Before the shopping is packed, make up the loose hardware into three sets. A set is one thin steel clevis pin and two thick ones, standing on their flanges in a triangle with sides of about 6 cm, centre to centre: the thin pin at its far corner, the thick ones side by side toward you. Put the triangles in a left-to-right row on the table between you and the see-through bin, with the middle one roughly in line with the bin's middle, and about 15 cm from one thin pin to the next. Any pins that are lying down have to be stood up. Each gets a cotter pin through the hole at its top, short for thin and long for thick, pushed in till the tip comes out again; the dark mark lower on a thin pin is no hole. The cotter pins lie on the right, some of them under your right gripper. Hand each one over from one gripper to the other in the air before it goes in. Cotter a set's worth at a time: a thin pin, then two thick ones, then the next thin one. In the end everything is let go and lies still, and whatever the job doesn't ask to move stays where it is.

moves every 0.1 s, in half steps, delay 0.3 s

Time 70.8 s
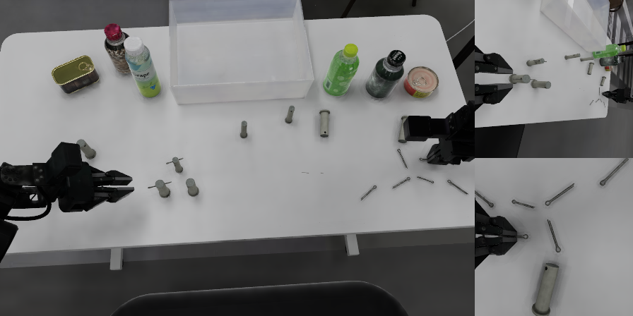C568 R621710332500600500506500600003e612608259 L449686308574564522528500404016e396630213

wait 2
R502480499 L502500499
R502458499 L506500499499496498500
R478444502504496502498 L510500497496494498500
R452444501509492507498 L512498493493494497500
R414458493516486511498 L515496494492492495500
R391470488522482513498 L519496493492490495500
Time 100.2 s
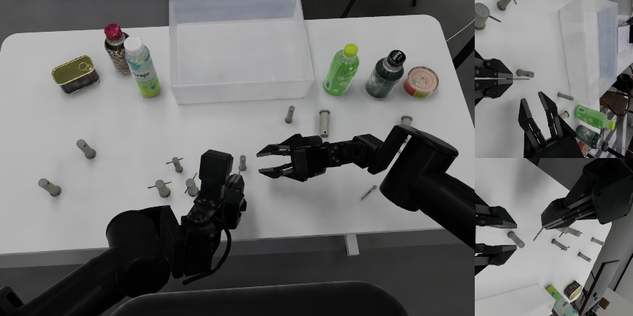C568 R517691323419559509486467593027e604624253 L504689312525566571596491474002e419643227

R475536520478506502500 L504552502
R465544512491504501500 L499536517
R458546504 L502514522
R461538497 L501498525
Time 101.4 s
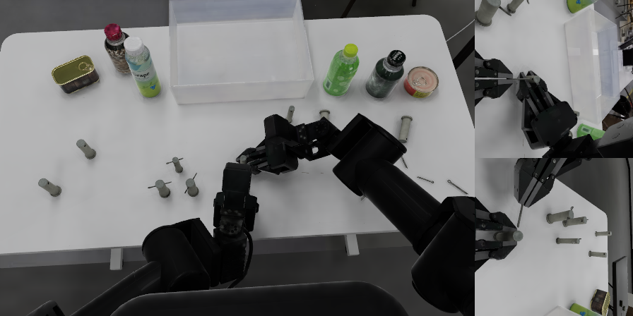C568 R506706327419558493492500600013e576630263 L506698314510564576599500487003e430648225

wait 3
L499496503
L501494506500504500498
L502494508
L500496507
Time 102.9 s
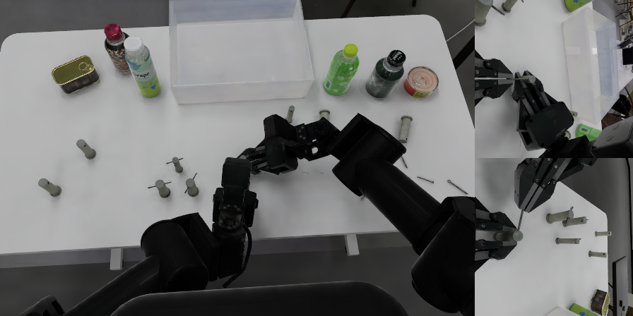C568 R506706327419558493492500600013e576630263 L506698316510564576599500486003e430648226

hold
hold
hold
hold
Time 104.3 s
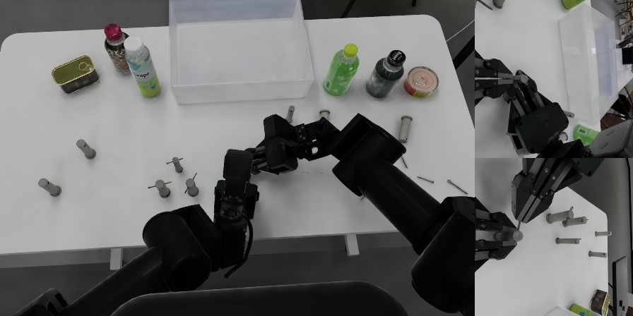C568 R506706327419558493492500600013e576630263 L506698320511564576599500486003e432648229

Le496496509
Le495496508
hold
hold
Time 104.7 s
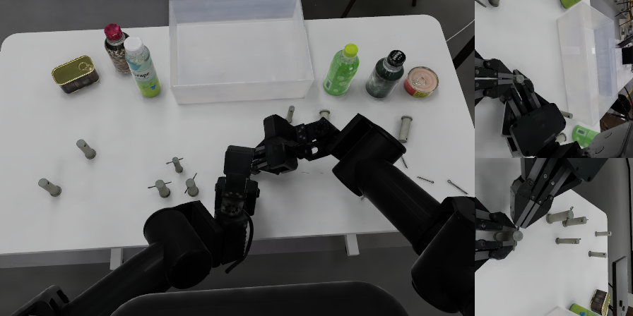C568 R506706327419558493492500600013e576630263 L507698321511564576599500486003e432648230

hold
R501500502500500500518 L500500500500498500515
R501500502500500500518 L500500500500500500515
R501500502500500500515 L502502499500500500512
hold
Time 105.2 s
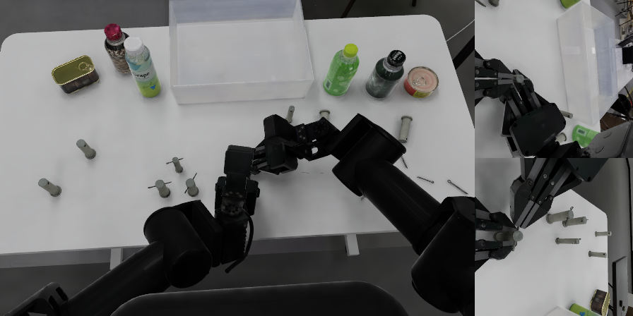C568 R506706327419558493492500600014e576630263 L507698322510564576599500486003e432647231

hold
hold
hold
R519486500 L498494485
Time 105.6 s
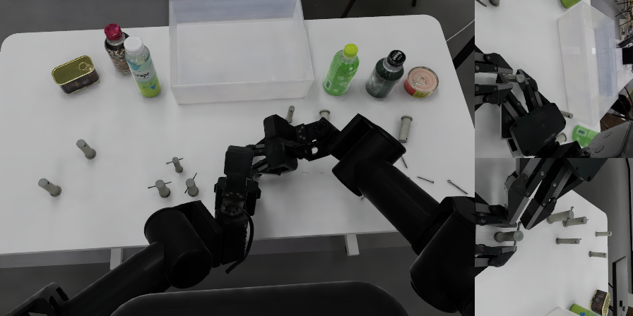C568 R506706327419558493492500600030e577630262 L507698321510564576599500486016e432647230

R536472502 L496490470
R554452505 L495470464
R556436504 L494450466
R565432503499502498500 L478450483497506502500
R567436500500504496500 L461462493496512505500
R586462493497510488500 L426478512492522510500
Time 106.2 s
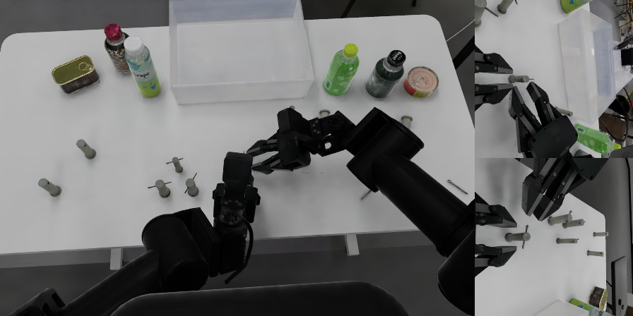C568 R514699328419558493492501600030e587628261 L506693317510564576599501487016e429647229

R605488489494518482500 L407488520488530512500
R623508483492522479500 L381490534490534515507
R628512480491522477500 L378490533489538516507
R629512479490522476500 L367490535491538517507
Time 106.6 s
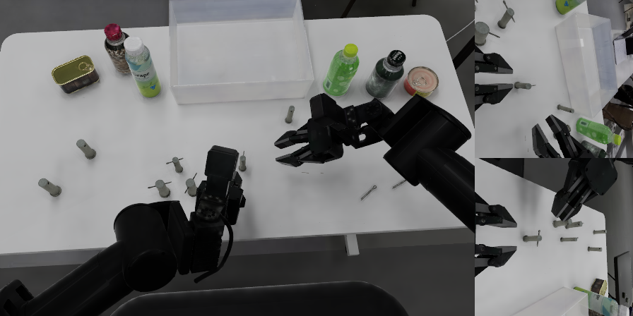C568 R530690327422563497498503600030e603622255 L497688315517569570597502474016e418642230

R630510481491524477500 L370490536492538514500
R630510481493524476506e548472451 L364496534490538515505e431414509
R632512480493524476506e540474453 L367498530489538513500e445420505
R629512479492526479505 L369496529492538510505
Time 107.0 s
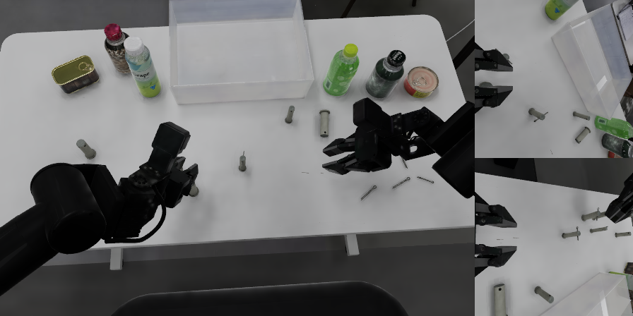C568 R553692324432574503513508599030e616615248 L479687319529576559587505451023e400628236

R633512481494526478500 L370496531493540509500
R632512480493526476500 L369498529493540509505
R632512480493526476500 L371498530494538506500
R632512480494526478500 L373498529495538503505
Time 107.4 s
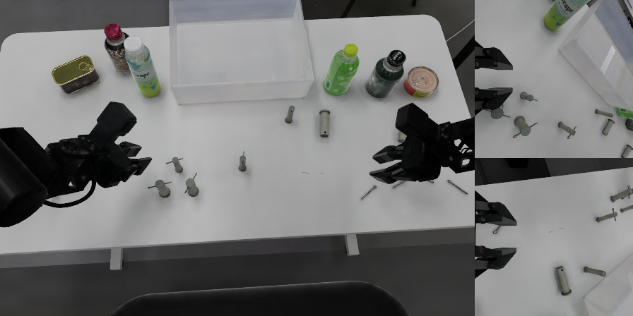C568 R583695321448585511534509594035e625608239 L451686325541582540564506424029e387611238

R635514480494526478500 L373498529496538500500
R629512482495526480500 L388500527496532500505
R620512482495524480500 L403500525497528499500
R591508485498518485500 L433498521499522498500
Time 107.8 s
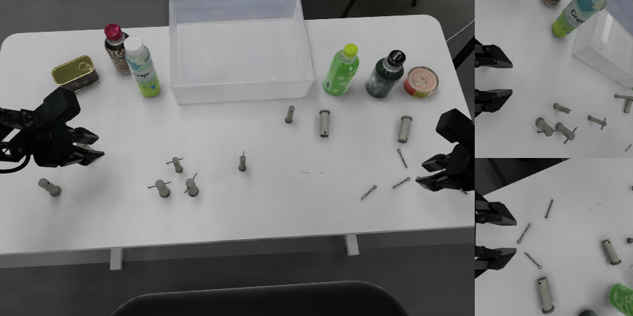C568 R609697317465593515552506586036e630603234 L427686330549584523538503407034e385605240

R566506489498514489500 L450498518499514498500
R533504492499508494500 L478498511499506498500
R512502497 L492498507
hold
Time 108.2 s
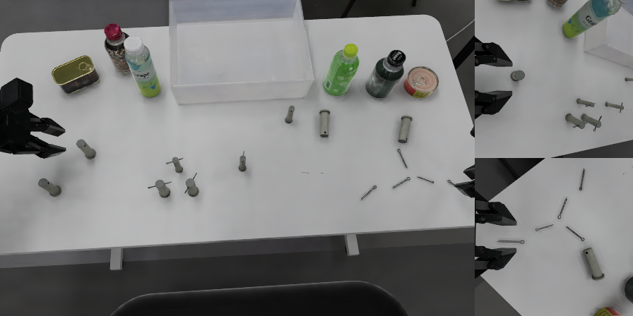C568 R630699314479596517564501577036e631601232 L410686333553584510518500402038e390607248

hold
hold
R500512500500500500490 L511514503
R500522500500500500490 L521530504
R499534498498500501483 L534552506
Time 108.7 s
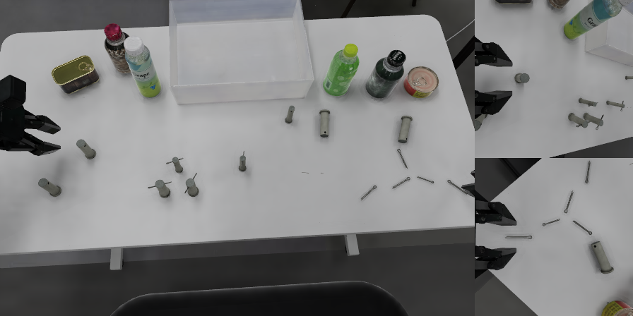C568 R633699314481597517566500576036e631601232 L408686334554584509517500401038e393608251

R501540497498500501488 L540564504
R500536496498500501493 L539560503
R502528496 L531548500
R501522497 L521534499
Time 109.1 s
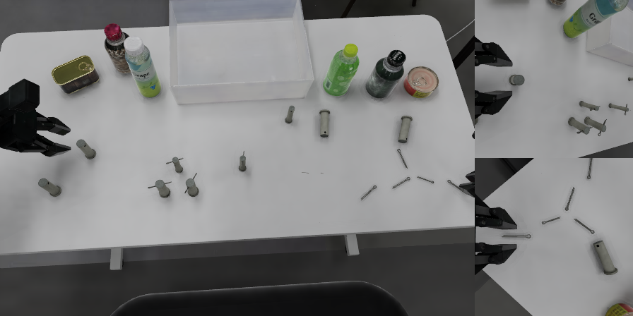C568 R633703314481597517566500575024e630603233 L411691335553584510517501402038e396610253

R501518497 L516528500
R501510497500500500483 L508516498500500500462
R501506497500500500483 L503506498500500500462
R501502497500500500491 L499502498500500500473
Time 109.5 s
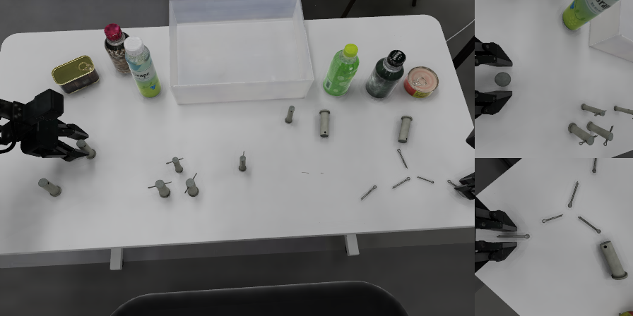C568 R633708314480597517566500575017e628606235 L417700336554584510517500401038e402615257

L496502498500500500481
R501504497 L496502498500500500481
R501504497 L499502498500500500481
hold
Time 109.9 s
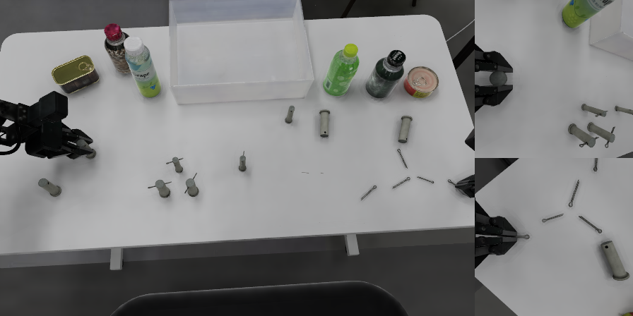C568 R633709314480597517566500575003e628607235 L419702336554584510517501401020e404616257

R499502498
R498502497
R498502497
R501502497
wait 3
